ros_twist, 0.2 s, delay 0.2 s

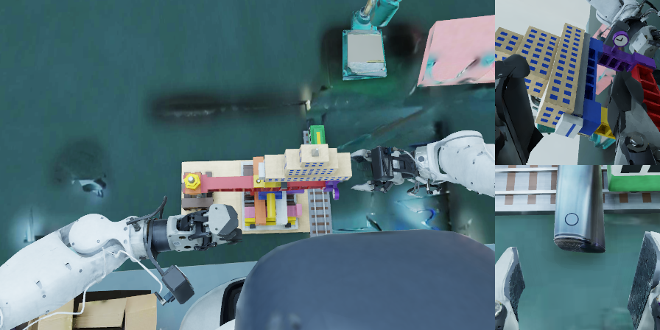R 400 -220 48, 5 87 -50, 100 -5 0, 66. L 261 68 289, 1 -100 9, -37 -9 -93, 43. Camera 170 52 1050, 26 -2 -97, -7 -100 0

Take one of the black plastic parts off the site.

right_twist: {linear: {x: 0.004, y: 0.047, z: -0.026}, angular: {x: 0.00, y: 0.00, z: 0.00}}
right_gripper: {position: 0.067}
left_twist: {linear: {x: 0.000, y: 0.000, z: 0.000}, angular: {x: 0.00, y: 0.00, z: 0.00}}
left_gripper: {position: 0.043}
